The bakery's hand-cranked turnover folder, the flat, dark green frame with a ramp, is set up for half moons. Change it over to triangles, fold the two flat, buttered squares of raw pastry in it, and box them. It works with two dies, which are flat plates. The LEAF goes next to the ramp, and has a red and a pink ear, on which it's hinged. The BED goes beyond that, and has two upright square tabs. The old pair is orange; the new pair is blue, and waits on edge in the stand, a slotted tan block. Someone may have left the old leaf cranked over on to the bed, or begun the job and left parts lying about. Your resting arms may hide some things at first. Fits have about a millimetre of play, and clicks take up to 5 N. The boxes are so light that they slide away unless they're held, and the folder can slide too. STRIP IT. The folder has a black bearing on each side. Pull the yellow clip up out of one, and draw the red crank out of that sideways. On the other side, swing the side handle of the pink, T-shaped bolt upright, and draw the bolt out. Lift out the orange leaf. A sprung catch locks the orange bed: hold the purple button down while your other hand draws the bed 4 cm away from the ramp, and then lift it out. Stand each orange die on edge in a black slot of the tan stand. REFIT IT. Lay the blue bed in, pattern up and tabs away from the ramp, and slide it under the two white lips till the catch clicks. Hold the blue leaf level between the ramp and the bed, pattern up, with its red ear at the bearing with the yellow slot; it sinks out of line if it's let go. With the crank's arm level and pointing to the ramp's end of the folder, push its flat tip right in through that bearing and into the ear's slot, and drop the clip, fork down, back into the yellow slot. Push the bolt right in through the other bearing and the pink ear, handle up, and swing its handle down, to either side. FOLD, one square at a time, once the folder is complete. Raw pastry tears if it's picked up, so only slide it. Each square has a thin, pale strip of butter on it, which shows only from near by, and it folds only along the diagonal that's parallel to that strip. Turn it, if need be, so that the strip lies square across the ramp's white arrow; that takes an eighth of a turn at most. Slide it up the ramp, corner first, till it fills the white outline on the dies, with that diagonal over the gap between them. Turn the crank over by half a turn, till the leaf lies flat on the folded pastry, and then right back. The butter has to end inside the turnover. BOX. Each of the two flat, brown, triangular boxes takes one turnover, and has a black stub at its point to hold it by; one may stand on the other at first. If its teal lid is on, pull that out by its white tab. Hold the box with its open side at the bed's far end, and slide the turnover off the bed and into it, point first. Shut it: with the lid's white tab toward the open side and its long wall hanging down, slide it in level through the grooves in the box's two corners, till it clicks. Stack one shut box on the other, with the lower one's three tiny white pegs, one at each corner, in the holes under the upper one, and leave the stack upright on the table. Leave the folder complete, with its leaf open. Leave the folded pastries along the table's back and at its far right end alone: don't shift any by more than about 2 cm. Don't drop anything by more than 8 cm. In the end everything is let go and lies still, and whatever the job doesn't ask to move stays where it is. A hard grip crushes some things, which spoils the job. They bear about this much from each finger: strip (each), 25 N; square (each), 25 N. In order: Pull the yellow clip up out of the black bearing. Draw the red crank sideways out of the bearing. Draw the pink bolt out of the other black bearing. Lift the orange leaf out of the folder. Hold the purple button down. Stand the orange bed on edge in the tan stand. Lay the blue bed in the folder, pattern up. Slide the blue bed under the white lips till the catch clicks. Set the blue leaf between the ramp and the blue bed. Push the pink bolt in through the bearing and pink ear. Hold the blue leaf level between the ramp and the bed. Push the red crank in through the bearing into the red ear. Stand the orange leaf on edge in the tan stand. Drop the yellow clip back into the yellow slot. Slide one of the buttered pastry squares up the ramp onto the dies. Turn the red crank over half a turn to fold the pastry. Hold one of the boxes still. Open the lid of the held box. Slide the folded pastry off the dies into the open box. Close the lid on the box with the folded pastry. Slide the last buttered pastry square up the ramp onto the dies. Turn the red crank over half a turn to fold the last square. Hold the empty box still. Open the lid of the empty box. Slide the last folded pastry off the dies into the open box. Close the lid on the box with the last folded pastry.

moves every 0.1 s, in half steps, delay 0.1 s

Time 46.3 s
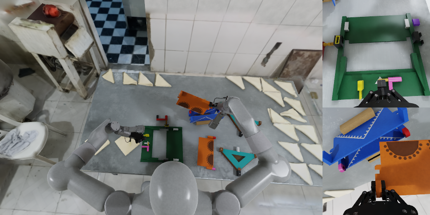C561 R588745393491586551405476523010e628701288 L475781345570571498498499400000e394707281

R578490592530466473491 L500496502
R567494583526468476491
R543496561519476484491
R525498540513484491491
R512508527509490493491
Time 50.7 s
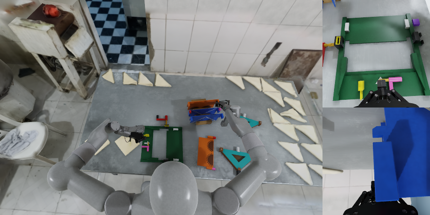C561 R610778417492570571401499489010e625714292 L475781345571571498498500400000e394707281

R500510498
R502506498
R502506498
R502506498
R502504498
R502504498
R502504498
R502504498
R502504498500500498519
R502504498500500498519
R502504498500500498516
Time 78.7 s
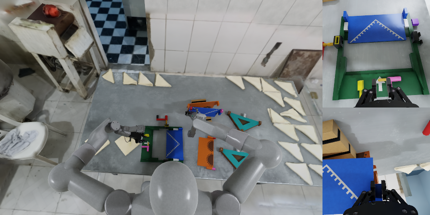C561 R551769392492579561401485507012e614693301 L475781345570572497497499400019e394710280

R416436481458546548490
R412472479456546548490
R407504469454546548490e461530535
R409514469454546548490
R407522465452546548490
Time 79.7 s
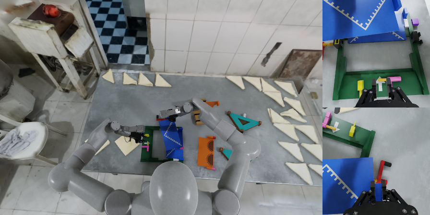C561 R509768378444582512478471593012e602708311 L475781345570572497497499400019e394710280

R460606477464530531490
R470588482474522522490
R479550492485514515490e493556491
R487530493491508509490e495540492
R492510497496504504490
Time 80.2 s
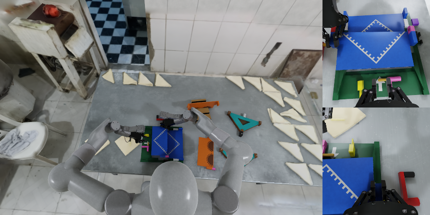C561 R501787374429570508503492600012e601726309 L475781345570572497497499400019e394710280

R496504498
R496496500
R496496500
R496496502
R496496502
R498496500
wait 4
R500504500498500502490
R498506498498498506490
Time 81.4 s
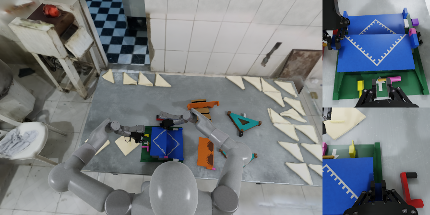C561 R501788374428569508504493600012e601728309 L475781345570572497497499400019e394710280

R500512496
R500516494
R500518496
R500518498
R500516498
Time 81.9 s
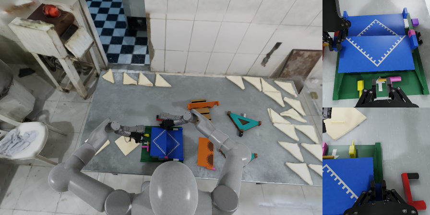C561 R500790373426567507503493600012e601730308 L475781345570572497497499400019e394710280

R499512492
R499510488
R501514490496500500490
R504518496494500498490
R502516498
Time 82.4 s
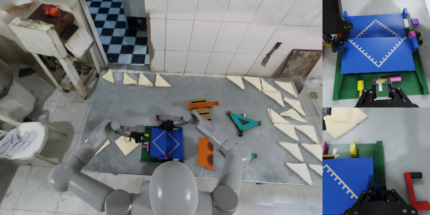C561 R500792372426567507504494600012e601731308 L475781345570572497497499400019e394710280

R498514496496498500490
R500518496494498500490
R500518496
R500518496
R500500500500500500490
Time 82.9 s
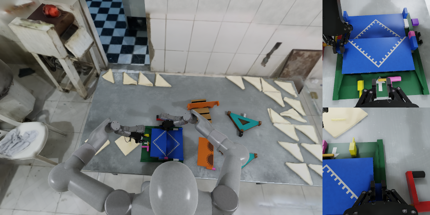C561 R500794373426567504503497600012e599731309 L475781345570572497497499400019e394710280

R500500500
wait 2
R500490500
R500478500
R500470500
R500470500
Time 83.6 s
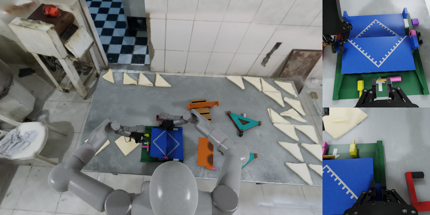C561 R500792373426567504503498600012e599731309 L475781345570572497497499400019e394710280

R500482500
R500492500
hold
hold
R502494498504498504490
R502488500510498505490
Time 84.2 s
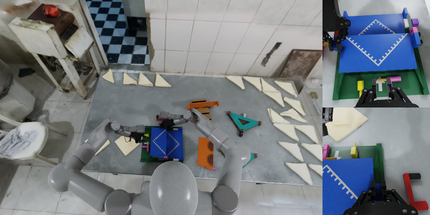C561 R500789373426567504503497600012e600729309 L475781345570572497497499400019e394710280

R504494502508500503490
hold
hold
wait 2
R498506500
R498512502
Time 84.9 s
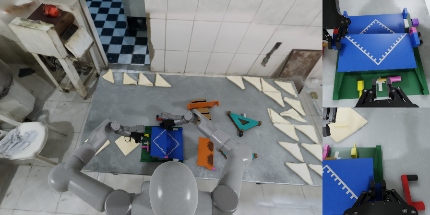C561 R500788373424565507503493600012e602729308 L475781345570572497497499400019e394710280

R500512502
R500512500
R500514498
R500514498
R500516498
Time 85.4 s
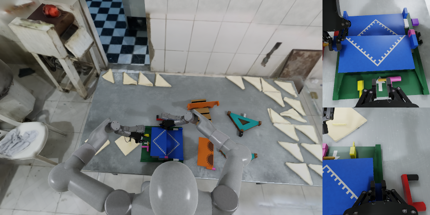C561 R500790373424565507503493600012e602730308 L475781345570572497497499400019e394710280

R500516498
R500514494498502498490
R499512490
R499512490496500498490
R502516496494500500490
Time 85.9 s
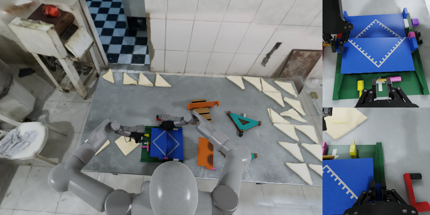C561 R500792372425565507504493600012e601731307 L475781345570572497497499400019e394710280

R502514498
R500514496496500500490
R500516498494498498490
R498514498
R498514498
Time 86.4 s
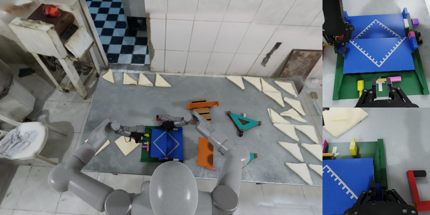C561 R501795372425565505503497600012e600732308 L475781345570572497497499400019e394710280

R498514498496500500490
R500514498
R500514498
R500516496
R500516496496500500490
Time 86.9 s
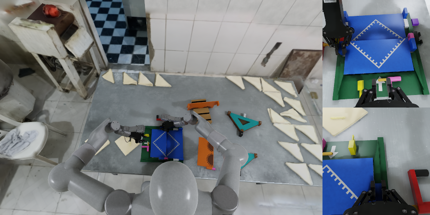C561 R500798372424565504503499600012e598733308 L475781345570572497497499400019e394710280

R500514498
R500514498
R500512498
R500508498
R500504498
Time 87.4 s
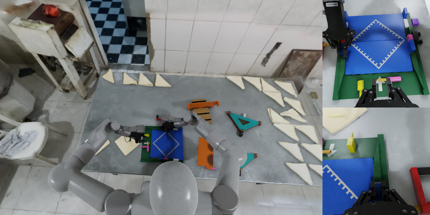C561 R500800372424565503504500600012e597735308 L475781345570572497497499400019e394710280

R500502496
R500502496
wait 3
R500502500 L490512495502500494500
R498504498502498498490 L479524490501500486500
R498502500 L458554479498498474500
R500500500 L443572470497498464500
L441576467493496468500
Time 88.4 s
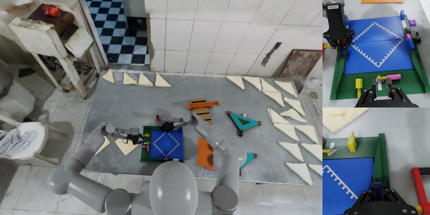C561 R500801372425566502503500600012e597735308 L470785343580560498496502400019e393713277

L450564472494498476500
L470542482497500484500
L483528489497498492500
L496514494
L500506496
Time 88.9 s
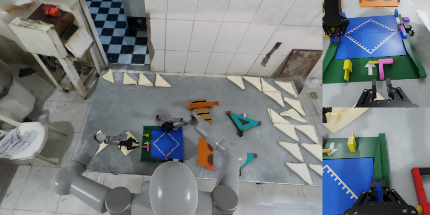C561 R500801372425566502503500600012e597734308 L461796339588547499498501400019e393720276

L502502496
L502502496
L502502496
L502502496
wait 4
L512508499
L522516496
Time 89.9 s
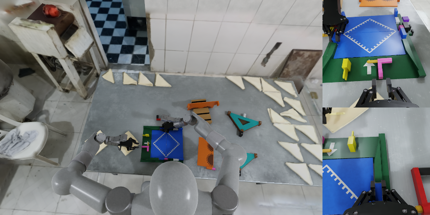C561 R500801372425566502503499600012e597734308 L461797338589546499498500400019e393721277

L532520495
L536520497
L530516498
L522512498
L510506499
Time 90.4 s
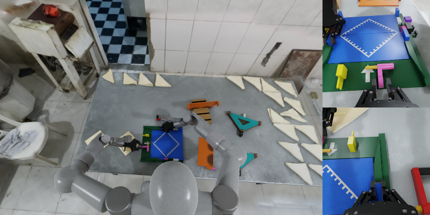C561 R500801372425566502503499600012e597734308 L468801338589546499498500400019e394723278

L504502500
L500502500500498500480
L500502500500498500480
L500502500500500500489
L500502500500500500492
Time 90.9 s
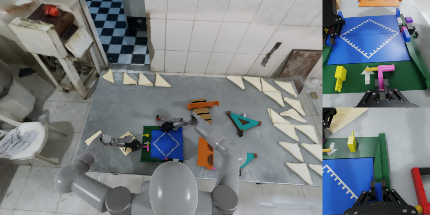C561 R500801372425566502503499600012e597734308 L469801338589546499499500400009e394723278

L500502500500500500492
L500502500500500500492
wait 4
L500486500
L500472500
L502464500502500502492
L504464502502500504492
L510468497503500510492
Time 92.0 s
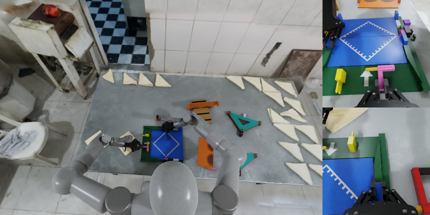C561 R500801372425566502503499600012e597734308 L469797336588547498499499400009e393720276

L513472493503500514492
L532462473502502530492
L549456456504502544492
L577450434506502554492
L592460416505502560492
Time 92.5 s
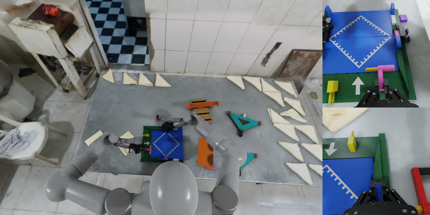C561 R500801372425566502503499600012e597734308 L476791329571570499499499400009e391713273

L603462403505506564492
L604466401505508566492
L599478406505510566492e625488676
L589488408505510566492e692416691
L565500433504512552492e694386639
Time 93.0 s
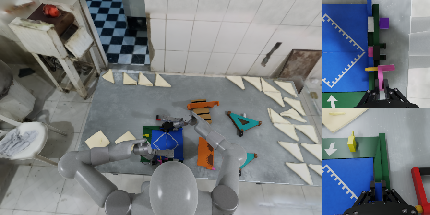C561 R500801372425566502503499600012e597734308 L498786308527596499501498400009e405706294

L535512457506506552492e695376601
L518524474508504546492e670394568
L509528489509504533492e635420537
L502524504507504513492
L500520506
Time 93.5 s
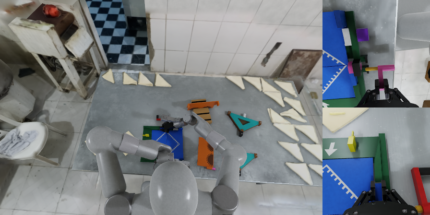C561 R500801372425566502503499600012e597734308 L506790299499600500496500400009e438689313

L500512504e512482499
Le512478497
L498496506
L500498502
hold
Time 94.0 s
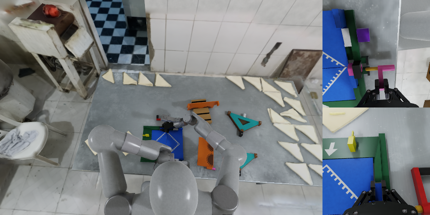C561 R500801372425566502503499600012e597734308 L506792300498600501496500400009e441687313

hold
R498500500 L502502504502498498492
L505506508502498494492
L500506504
L498504498e508482495
L500502500e520468494
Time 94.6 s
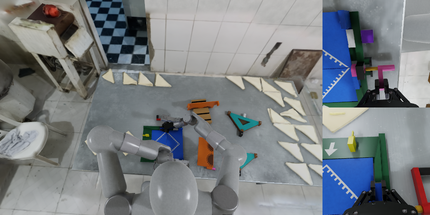C561 R500801372425566502503499600012e597734308 L506793301501600501497501400009e440687313

L499498512
L499498514
L499500516e517472493
L499500516e521466490
L498498520
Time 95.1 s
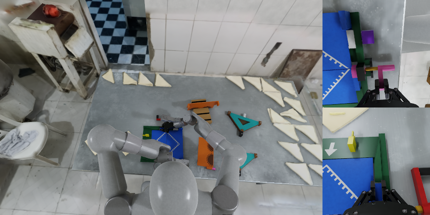C561 R500801372425566502503499600012e597734308 L506793302501600500497500400009e443681311

L500498520
L502500522
L502500526e515480493
L500500500500500500491
hold
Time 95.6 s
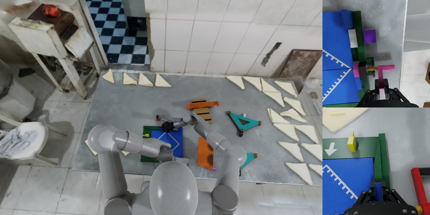C561 R500801372425566502503499600012e597734308 L506793303501600498497498400009e445678310

hold
hold
hold
L500500498
L501500490504498500491
L501500492
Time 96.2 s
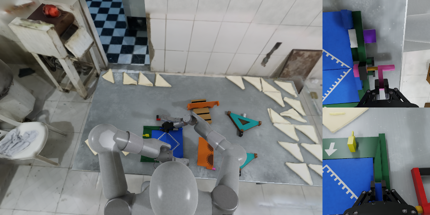C561 R500801372425566502503499600012e597734308 L506793303501600500497500400009e446677310

L500500494
hold
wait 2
R500500502 L500500498500500498491
L498500504
L499500510
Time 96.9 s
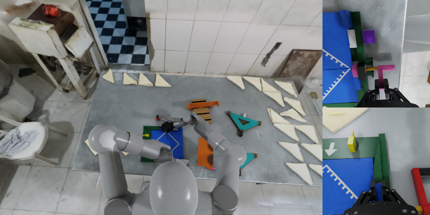C561 R500801372425566502503499600012e597734309 L506793302501600501498501400009e446676310

L499500508
L499500512
L501500514
L501500516e504494498
L501502516e504494498
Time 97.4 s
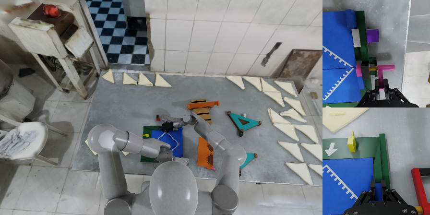C561 R500801372425566502503500600012e597734309 L506793304502600501497501400009e445676310

L499500512
L499500512
L501500514
L499500510
L501500510
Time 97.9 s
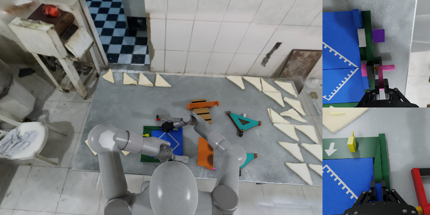C561 R500801372425566502503500600012e597734309 L506793307502600501497501400009e446676309

L499500514
L499500512
L500500506
hold
hold
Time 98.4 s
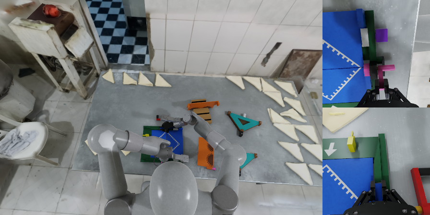C561 R500801372425566502503499600012e597734309 L506793308502600501497501400009e445676309

hold
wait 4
L500502498
L500502496
L496502496499500484491
L492504497499500468491
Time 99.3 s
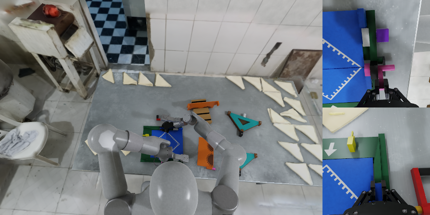C561 R500801372425566502503499600012e597734309 L506793309503600501498501400009e442677309

L488508497498498454491
L486510497498500448491
L488512495496498446491e348584436
L488512495496498446492e357600423
L490514495495496444492
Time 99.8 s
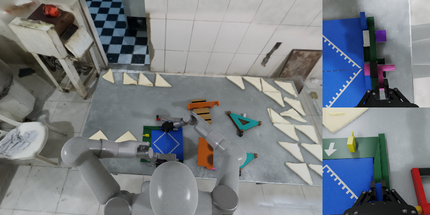C561 R500801372425566502503499600012e597734309 L503795309543590500496502400009e413688299

L490516495495496444492
L492516495494496446491e436582429
L492518497494498450491e453586440
L494514496495498464492
L496510494498498478491
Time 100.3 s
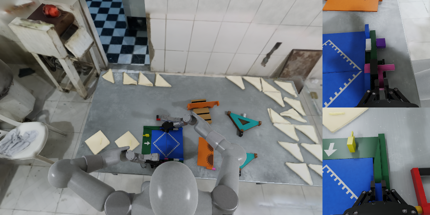C561 R500801372425566502503499600012e597734309 L501799309579561499498501400009e395708282

L498504496499500490491
L500502496e495514490
L500502496498502500514e495512490
L500502496500500500512
L500500496500500500510
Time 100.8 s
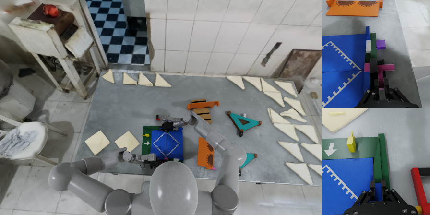C561 R500801372425566502503499600012e597734309 L501799309583556499499500400014e394712279

L502498496
L502498498
hold
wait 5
L500484498
L500470498
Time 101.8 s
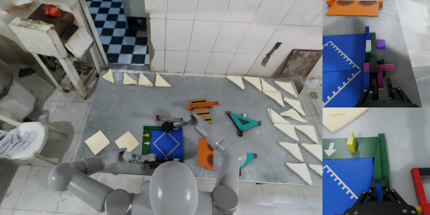C561 R500801372425566502503499600012e597734309 L501799308583556499499500400020e393712279

L500470504
L500480506e492506481
L501490508e495510486
L502496506500500502500
L508502521499500512500
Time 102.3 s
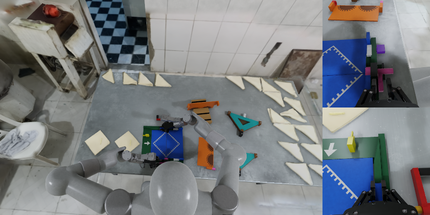C561 R500801372425566502503499600012e597734309 L501794309583556499499500400020e392712276

L513502537499500518500
L515496535503502514500
L508498527503500508500
L503502518
L501504512
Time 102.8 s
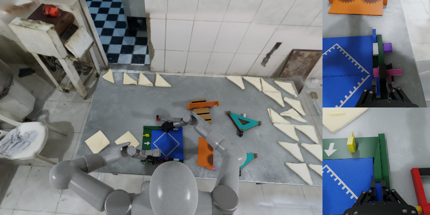C561 R500801372425566502503499600012e597734309 L503795314577564498498499400020e395711282

L501514508
L500524506
L498528502
L498528500
L498516502
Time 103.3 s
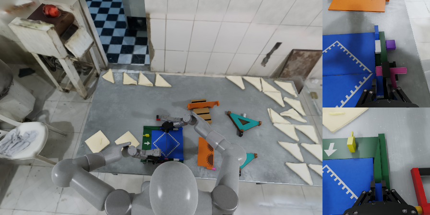C561 R500801372425566502503499600012e597734309 L504799315577564499498500400020e396712284

L500508502
hold
hold
L498500502500500502479
L498500502500500502479
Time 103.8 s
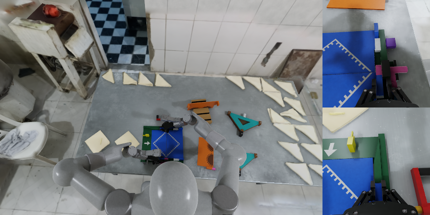C561 R500801372425566502503500600012e597734309 L504800315577564499498500400016e396713284

L500502498500500502488
L500502498500500500489
L500500498500500500489
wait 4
R502500500500502500514
R502500500500502500513
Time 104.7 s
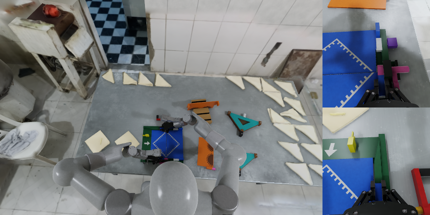C561 R500801372425566502503500600012e597734309 L503800316576565499499500400012e397713285

R502500500500500500511
hold
hold
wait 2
R514486499
R530472498
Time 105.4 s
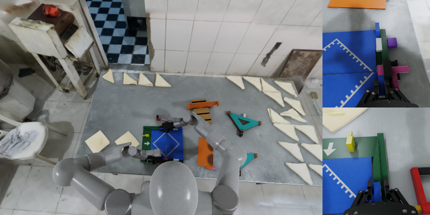C561 R501801372425566502503499600023e598734308 L503800315576565499499500400012e396713284

R536468503502500498500
R533470505502498498500
R523476508507492493500
R517482515513486489500
R508484521522470478505
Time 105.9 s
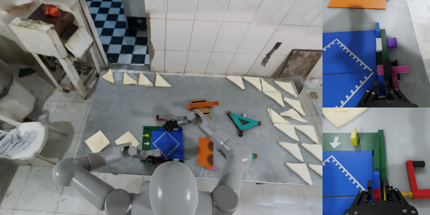C561 R508795372427569501499497600023e601729308 L503800315576565499499500400012e396713284

R504482530533458467505
R499476538541448459509
R500476544544444454507
R498478546546442454505
R500482544546440454500
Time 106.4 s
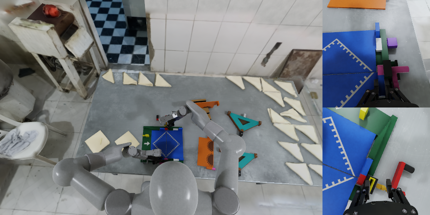C561 R510793380455589502453474585032e589718316 L503800315576565499499500400012e396713284

R499490542546440454500
R499496542546442454500
R499502540544442454500
R499506538544440452500
R499506532541446457500
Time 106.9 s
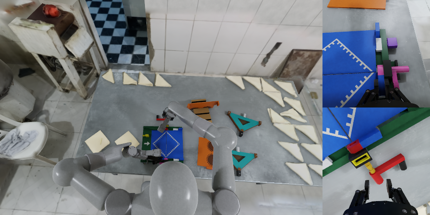C561 R512793391489596526409479535033e576708319 L503800315576565499499500400012e396713284

R496508526535452463500e480496502
R497506518522468476500e492504501
R496508504509482487500
R498504500504492494500
hold
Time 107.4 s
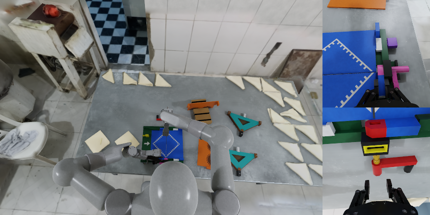C561 R512794397500589546400498504033e571707320 L503800315576565499499500400012e396713284

hold
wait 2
R498512502
R498526502500498502500 L500500500500502500490
R502540504
R505546508
